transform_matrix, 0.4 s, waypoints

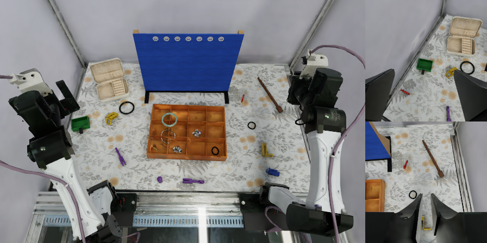R 313 -352 350, 89 -11 -45, -10 -99 5, 13. L 234 432 382, 84 45 -29, 47 -88 0, 92. Camera -176 25 981, 50 0 -87, 0 -100 0
right matrix: 0.455 -0.095 0.885 0.313 0.000 -0.994 -0.107 -0.352 0.890 0.049 -0.452 0.350; gripper: 0.013
left matrix: 0.259 0.474 0.842 0.234 0.135 -0.880 0.455 0.432 0.956 -0.004 -0.292 0.382; gripper: 0.092

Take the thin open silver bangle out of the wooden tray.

right matrix: 0.563 0.368 0.740 0.370 0.293 -0.926 0.238 -0.228 0.772 0.083 -0.630 0.297; gripper: 0.012
left matrix: 0.259 0.474 0.842 0.234 0.135 -0.881 0.454 0.432 0.956 -0.004 -0.292 0.382
